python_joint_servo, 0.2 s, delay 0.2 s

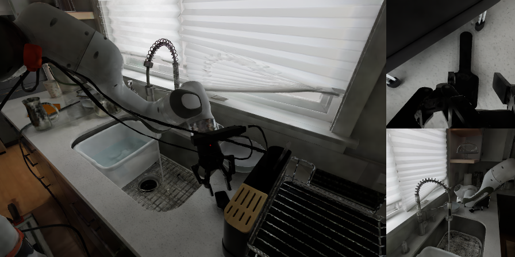R joints 2 19 -25 -112 -38 120 -54, 495 -344 71, -29 -59 -75, -84 54 -10, 49. Camera 136 -553 543, 64 56 -52, 65 -76 -1
arm.servo_j([0.039, 0.328, -0.438, -1.959, -0.663, 2.099, -0.945])
arm.gripper.move(0.049)

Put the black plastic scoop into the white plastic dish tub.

arm.servo_j([0.023, 0.345, -0.458, -1.982, -0.677, 2.164, -0.942])
arm.gripper.move(0.048)
